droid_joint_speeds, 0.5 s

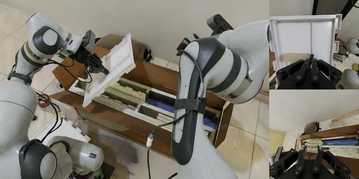R joints 2 -35 3 -108 31 102 11, 417 -58 780, 43 50 -75, 4 -84 -54, 45. L joints 10 -39 19 -129 -32 87 77, 345 257 612, 22 -66 -72, -83 -51 21, 3. Camera -109 -115 1282, 52 25 -82, 44 -90 0

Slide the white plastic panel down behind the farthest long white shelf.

[0.00, 0.02, 0.01, 0.03, 0.01, 0.00, 0.01, 0.50, -0.21, 0.07, -0.07, -0.01, -0.23, 0.06, 0.27, 1.00]
